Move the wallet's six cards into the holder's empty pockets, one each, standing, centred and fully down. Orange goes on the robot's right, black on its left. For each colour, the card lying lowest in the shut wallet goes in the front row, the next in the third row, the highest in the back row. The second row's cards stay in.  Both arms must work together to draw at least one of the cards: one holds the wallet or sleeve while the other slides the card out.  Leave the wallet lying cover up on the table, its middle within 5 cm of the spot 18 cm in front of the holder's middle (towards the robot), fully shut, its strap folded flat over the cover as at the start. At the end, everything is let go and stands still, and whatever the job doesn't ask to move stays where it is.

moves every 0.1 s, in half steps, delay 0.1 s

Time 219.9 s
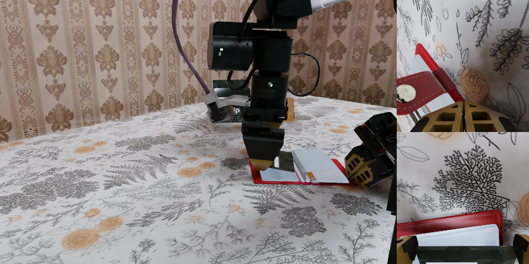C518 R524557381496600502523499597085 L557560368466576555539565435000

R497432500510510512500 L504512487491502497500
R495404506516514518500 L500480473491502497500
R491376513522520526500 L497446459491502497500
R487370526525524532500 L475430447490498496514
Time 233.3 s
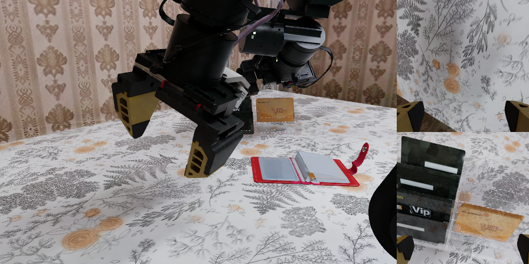C518 R535534424488559580596486525092 L489536335467592522577540451075

R528472502473472500500 L580506523489468479500
R531470502473472500500 L575500526491466481506
R533472500473470500500 L575496528492464482506
R532476497473470500500 L573496527491466483500
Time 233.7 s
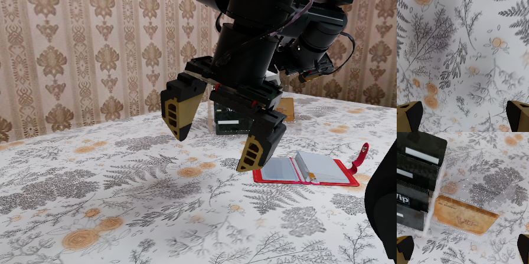C518 R544532425485568572592482536092 L502539342474595517584531455079

R532476497473470500500 L575498528489466482500
R532478497473468500500 L575498528489466482500
R532478497473468500500 L573498527489466482500
R534478496473468500500 L576496527489468482500
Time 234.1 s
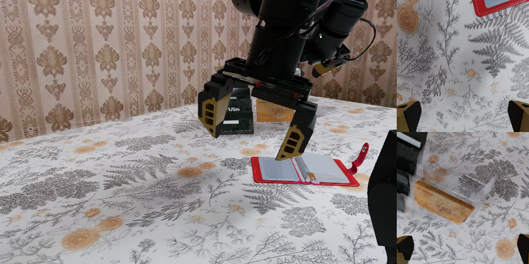C518 R553530427482576562586481547092 L514539350479597512590524463080

R534476493473468500500 L579498527489468482500
R534478493473468500500 L580498528489470482500
R539480493473468497500 L585498529488470481505
R545482493473466494500 L586498531488470478505
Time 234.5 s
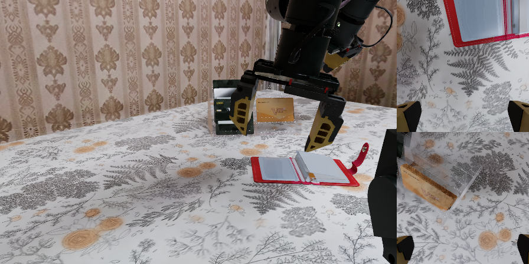C518 R560528428479583552580484558092 L525540357483598508594519472081

R548484490473466491500 L586500528486470476500
R550486487473464491500 L587500526486472476500
R550486487471464493500 L589500525484472477500
R552486485471464493500 L589500525485474478500
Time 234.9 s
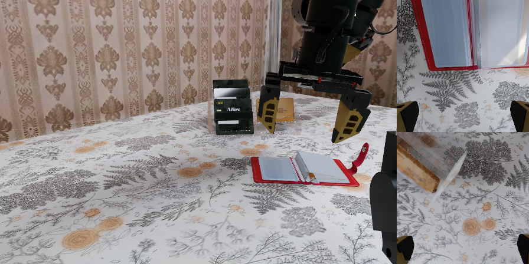C518 R569526430480589540572486568092 L537541365490599506598511481085

R555484485471464493500 L564500510485478484500
R552486483471464493500 L538498494487484488500
R547486481473464494500 L516496482486488492500
R530488479479472499500 L511494483487492493500
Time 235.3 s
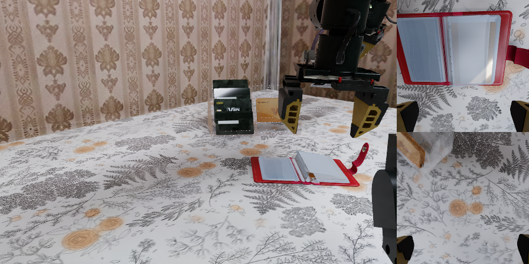C518 R578524432483594529564488576092 L545542369495600504599505488085

R522486479482474502500 L511494483487494493500
R515484481482476505500 L511496485488496495500
R515482484483478506500 L508498486488496495500
R512480487485482508500 L505500486491498497500
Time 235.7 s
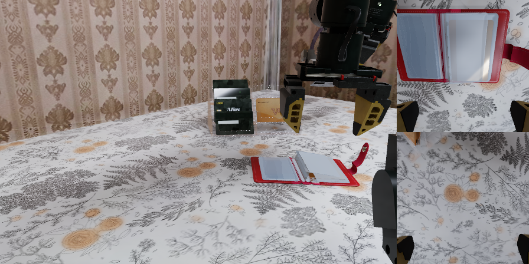C518 R584524432486597519555491583092 L546541368497600502600503491085

R508478486486482509500 L504500490494500497500
R504476487488484510500 L501500496
R502476489488484510500
R501474490489486512500
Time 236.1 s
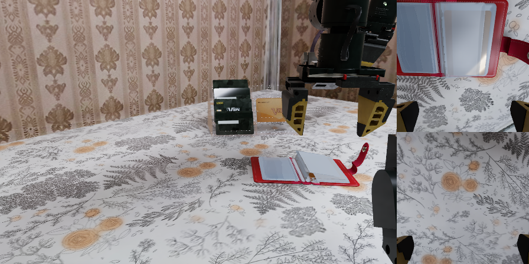C518 R588524432489598514551493586092 L546541367499600498600501492085

R494472489492488514500
R487470488494490516500
R481470488495492517500
R481472491495494517500
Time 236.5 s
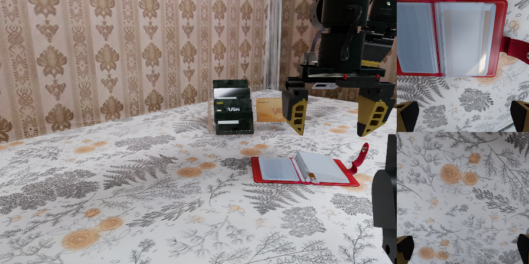C518 R591525431491599511548495588092 L546541367499600498600501492085

R480472492496494519500
R479472494496496519500
R481474494499496516500
R484482496498498511500
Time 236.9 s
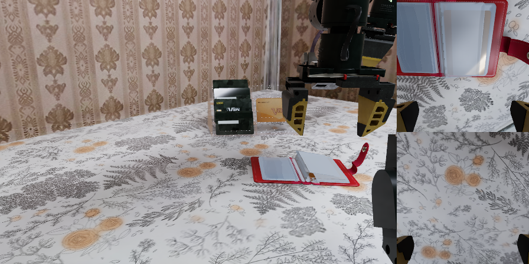C518 R590523431487599509546498589092 L546541367499600498600501492085

R491494497497498506500
R494500500
R497502500
R499502501
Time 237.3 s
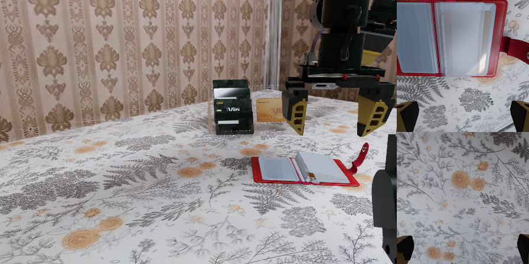C518 R588521430483598508545501589092 L546541367499600498600501491085

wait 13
L499528507
L496552513500504500500
L496570513
L494562503
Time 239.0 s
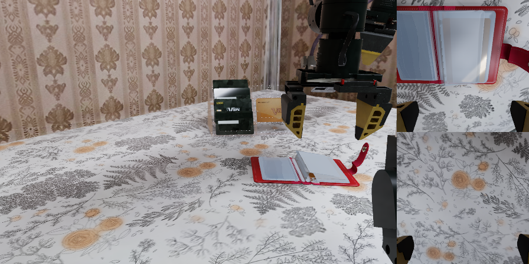C518 R588521430483598508545501589092 L547544369499600499600501490085

L494556497
L493546499499502501500
L493546496
L491544492
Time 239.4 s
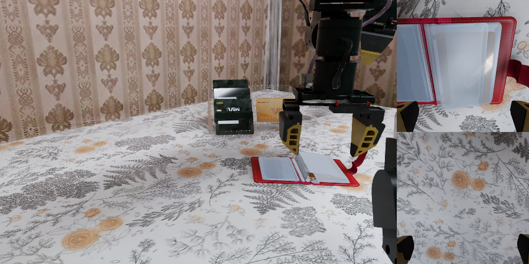C518 R588521430483598508545501589092 L547551371499600500599501488085

L492538488
L491534486
L491532483
L492532482
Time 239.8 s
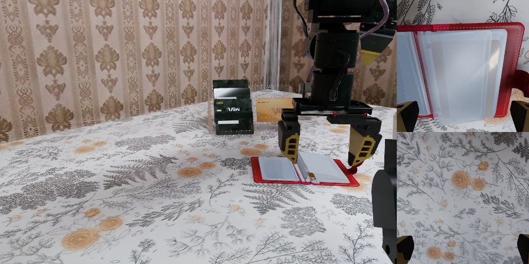C518 R588521430483598508545501589092 L547555372499600500599501488085

L491526481
L491520481
L494516480496500502495
L495516479493500502495
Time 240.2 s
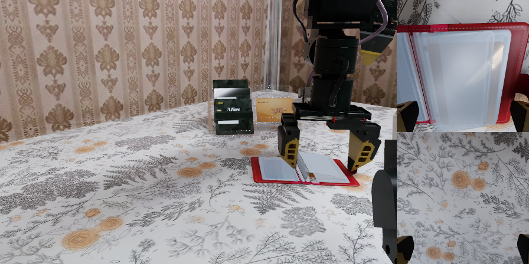C518 R588521430483598508545501589092 L547557372499600500599501488084

L496516477493498502495
L498510482494498503495
L499510483496498502495
L499510483496498502495
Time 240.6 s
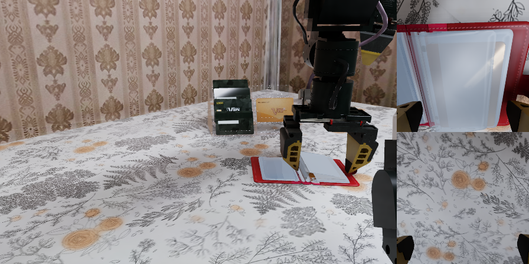C518 R588521430483598508545501589092 L547558372499600500599501488077

L498508485496498502495
L498506487496498502495
L498506487496498502495
L498506487496498502495
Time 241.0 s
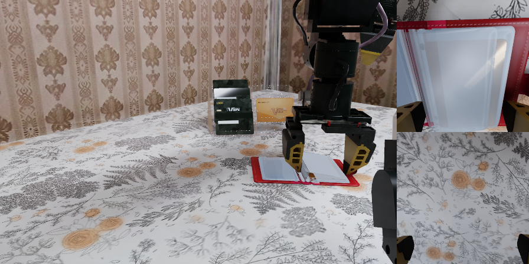C518 R588521430483598508545501589092 L547558371499600500599501488070

L498504490497498500495
L498502493497498500495
L500500497499498501495
L501500499500500500495
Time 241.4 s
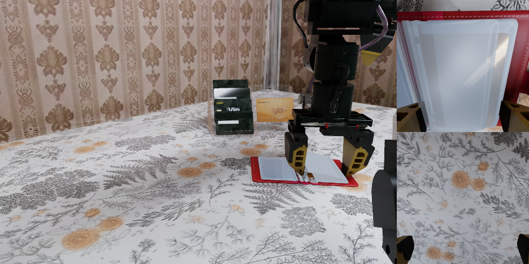C518 R588521430483598508545501589092 L547559370499600499599501488062

L499500499500500500495
L499500499500500500495
L500498500500500500495
L500498500500500500495
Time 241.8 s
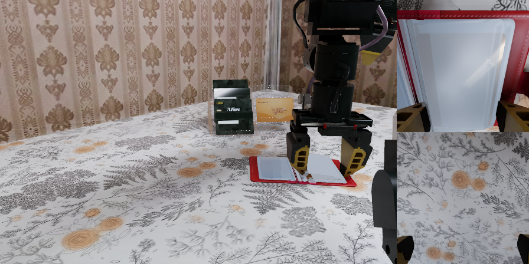C518 R588521430483598508545501589092 L547559370499600499599501488057

L500498500500500500495
L500498500500500500509
hold
L500496500
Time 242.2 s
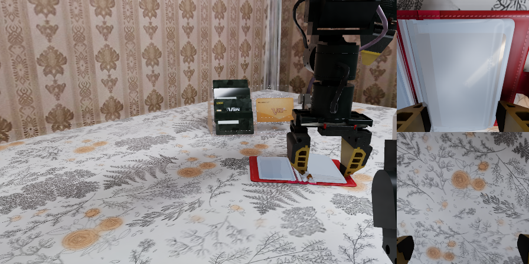C518 R588521430483598508545501589092 L547559370499600499599501488057

L499492499
L499488499
L500486500
L510486498500508500500
L520486496500514500500
L528486496500520500500
L537486496500524500500
L532486495500522500500
L531486496499522499500
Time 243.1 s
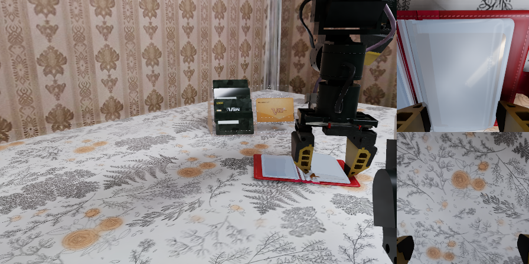C518 R588521430483598508545501589092 L548559370498600499599502485057

L527486495499520499500
L528486496499522499500
L524486498500518497500
L517486499500514497500
